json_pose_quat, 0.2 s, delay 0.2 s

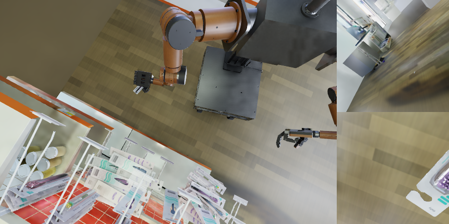R 195 -772 242, -20 9 -98, 59 81 -4, 12, tips -96 -82 141, -95 -108 135, -57 -107 134, -37 -90 44, -19 -109 35. L 487 468 423, 84 28 -46, 26 -96 -12, 85, tips -95 67 155, -128 156 153, -104 176 151, -37 91 42, -19 109 35. Base. Head -29 29. Camera 647 -427 1605, -18 -4 -98, -22 97 0
{"right": {"position": [0.195, -0.772, 0.242], "rotation": [0.108, -0.311, -0.944, -0.014], "gripper": 0.012, "thumb": [-0.096, -0.082, 0.141], "index": [-0.095, -0.108, 0.135], "middle": [-0.057, -0.107, 0.134], "ring": [-0.037, -0.090, 0.044], "little": [-0.019, -0.109, 0.035]}, "left": {"position": [0.487, 0.468, 0.423], "rotation": [0.117, -0.850, -0.081, -0.507], "gripper": 0.085, "thumb": [-0.095, 0.067, 0.155], "index": [-0.128, 0.156, 0.153], "middle": [-0.104, 0.176, 0.151], "ring": [-0.037, 0.091, 0.042], "little": [-0.019, 0.109, 0.035]}, "base": [0.000, 0.000, 0.000], "head": [-0.499, 0.499]}

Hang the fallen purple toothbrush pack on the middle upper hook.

{"right": {"position": [0.197, -0.770, 0.261], "rotation": [0.113, -0.311, -0.944, -0.015], "gripper": 0.010, "thumb": [-0.096, -0.081, 0.142], "index": [-0.095, -0.109, 0.136], "middle": [-0.057, -0.108, 0.134], "ring": [-0.037, -0.091, 0.043], "little": [-0.019, -0.109, 0.034]}, "left": {"position": [0.484, 0.466, 0.442], "rotation": [0.119, -0.852, -0.081, -0.503], "thumb": [-0.094, 0.067, 0.155], "little": [-0.018, 0.109, 0.035]}, "base": [0.000, 0.000, 0.005], "head": [-0.498, 0.499]}
